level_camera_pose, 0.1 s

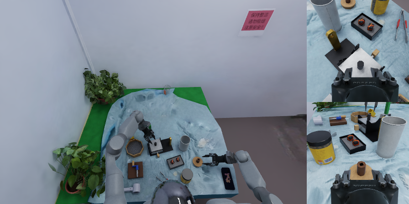R 381 1269 480, -80 57 17, 20 -1 98, 56. L -28 1225 633, 43 87 -25, -50 0 -86, 50. Camera 1345, -2 75 67, 100 2 0
R595817370420557517520499598056 L493806408543587475450500414050

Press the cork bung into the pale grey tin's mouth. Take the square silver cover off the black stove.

R596817371420557518521499598055 L493806408543587475450500414048
